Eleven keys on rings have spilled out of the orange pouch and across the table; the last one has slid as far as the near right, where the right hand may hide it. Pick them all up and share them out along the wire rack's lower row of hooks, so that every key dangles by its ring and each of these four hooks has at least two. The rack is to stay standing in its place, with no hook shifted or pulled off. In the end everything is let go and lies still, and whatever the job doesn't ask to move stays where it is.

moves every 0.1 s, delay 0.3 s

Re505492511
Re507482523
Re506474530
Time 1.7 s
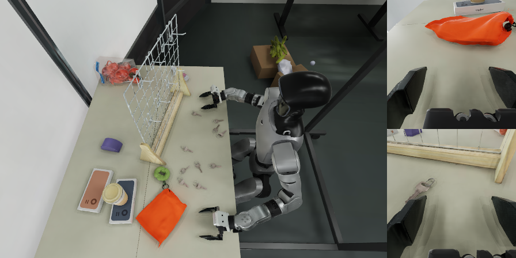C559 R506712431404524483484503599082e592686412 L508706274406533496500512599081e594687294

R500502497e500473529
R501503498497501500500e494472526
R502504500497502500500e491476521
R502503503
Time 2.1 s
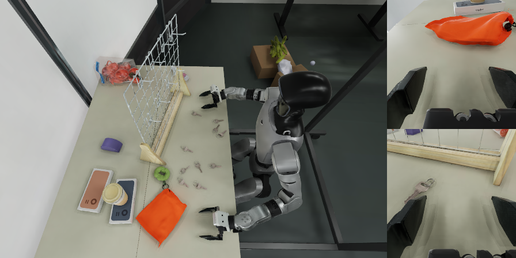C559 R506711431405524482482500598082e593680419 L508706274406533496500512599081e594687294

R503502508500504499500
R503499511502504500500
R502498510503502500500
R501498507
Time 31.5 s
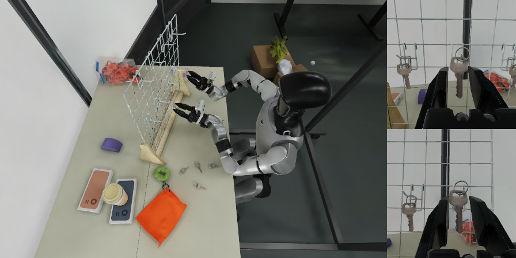C559 R492651429421441517523497597024e563662426 L483653379408469523524503597023e542678324

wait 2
R499501500 L498501501
R498502501 L497501501
R497502502 L496502501
R496502502 L496502501
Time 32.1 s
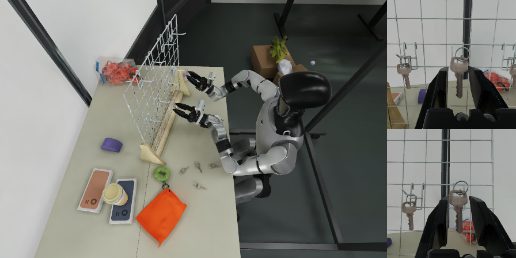C559 R491652429421441517523497597024e563662426 L483653379408469524524503597023e542678324

R496502502 L496502501
R496502502 L496502500
R497501502 L496501500
R497501502 L496501500
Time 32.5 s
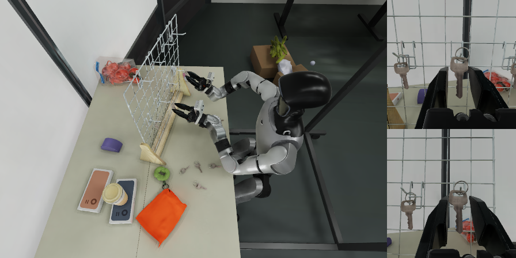C559 R490652429421441517523497597024e562663425 L482654379408470524524503597023e541678325

R497502501 L496501501
R496502502e502508498 L496502500
R495502502e501509497 L495502501
R494502504 L494503501
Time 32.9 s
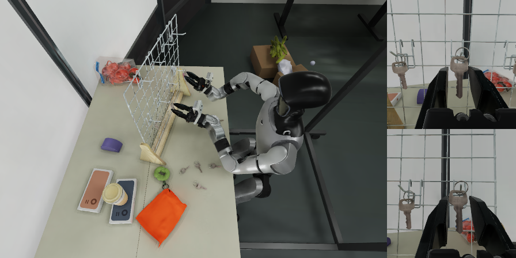C559 R489653430421441517523497597024e561664424 L481654379408470523524503597023e541678326

R494502504 L493503501
R494504505 L493504501
R494501505 L493502501
R494500505 L493501501
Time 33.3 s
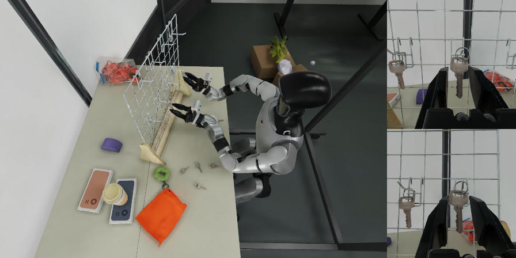C559 R487654430421441516522497597024e561667422 L479655380408470523524503597023e541677327

R493498504 L492500501
R492499504 L491500501
R493499504 L492500501
R496499504 L495501500
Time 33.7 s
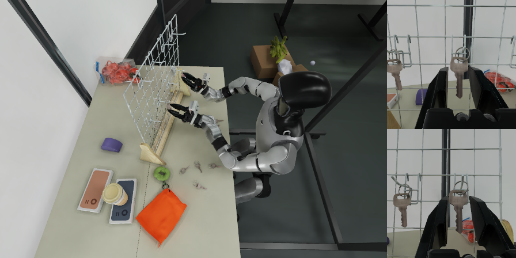C559 R485655431421441516522497597024e560668420 L476656380408469523524503597023e541676329

R498499503 L498501500
hold
hold
hold
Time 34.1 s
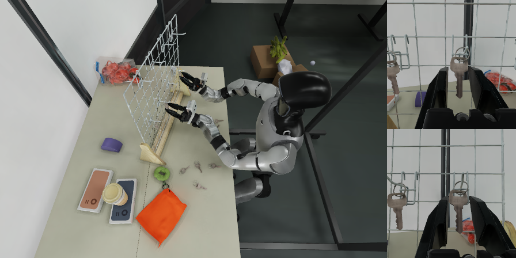C559 R483655432421441516523497597024e558669419 L474656380408469523523503597023e540675330

hold
R500499500500500500514 L500500500500501500514
R500499500500500500514 L500500500500501500514
R500500499500500500510 L500500501501501500510
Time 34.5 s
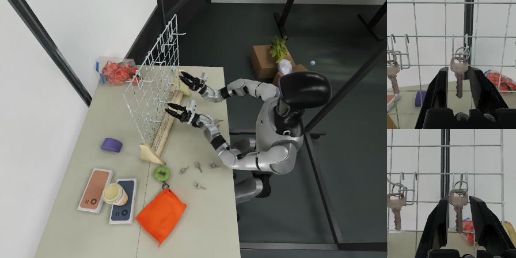C559 R483655432421441517523497597025e558669419 L474656381408469523523503597025e540675330

hold
hold
hold
hold
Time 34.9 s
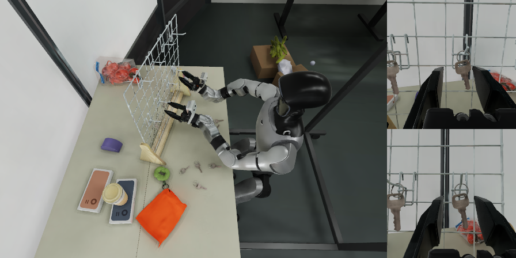C559 R483655432421441517524497597036e558669419 L474655381408469524524502597036e540675330

R511502497500500498500 L508502497
R521504494 L517503495499499499500
R534510487498499490500 L533506492499500497500
R541516482495498483500 L543508491498500496500
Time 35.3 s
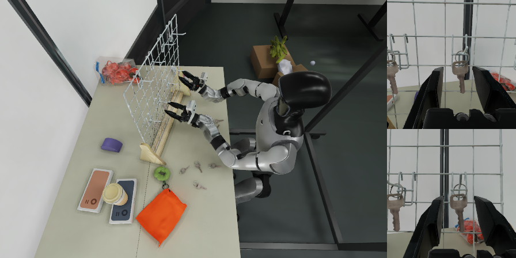C559 R484654433421441519525498597036e560667421 L475656381408469524525502597036e541676328

R540519482493498474500 L546510491497501493500
R534524480489497469500 L544511492496501490500
R525522486490498472500 L533511494497501490500
R519521490491499476500 L524510495498501491500
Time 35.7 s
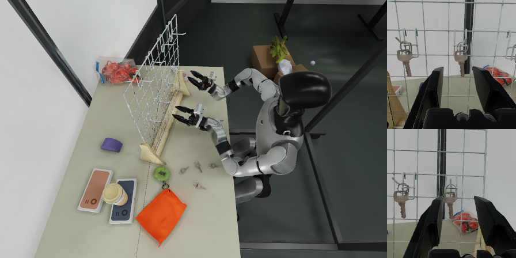C559 R498657430411458520524494597036e570656430 L488660377406477524524503597036e545682322

R510516493494500486500 L513507497499500495500
R505511497497500492500 L506505498
R502507498498500497500 L502504499
R501505499 L501503499
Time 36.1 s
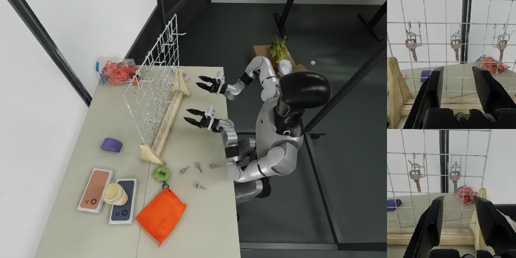C559 R503663427404481522523496597036e577647432 L495662376405485526525503597036e547684319

R501503500 L501503499
R501503500 L501503499
R501503500 L501502499
R501502500
